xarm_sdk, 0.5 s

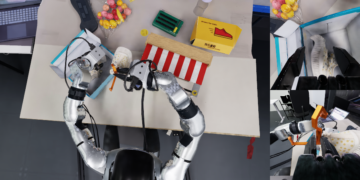R 320 110 325, 11 96 -27, 99 -11 -1, 10. L 432 247 106, 56 -16 -81, -62 -73 -28, 60. Camera 154 24 919, 19 3 -98, 17 -99 1
right.set_servo_cartesian([320.1, 109.9, 324.7, -177.8, -74.4, 81.5])
right.set_gripper_position(105)
left.set_servo_cartesian([432.3, 247.5, 106.3, -160.9, -30.8, -50.2])
left.set_gripper_position(610)

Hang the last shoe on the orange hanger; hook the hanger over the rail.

right.set_servo_cartesian([320.1, 109.9, 324.5, -177.7, -74.5, 81.3])
right.set_gripper_position(0)
left.set_servo_cartesian([434.9, 246.4, 88.1, -161.0, -30.3, -50.1])
left.set_gripper_position(595)
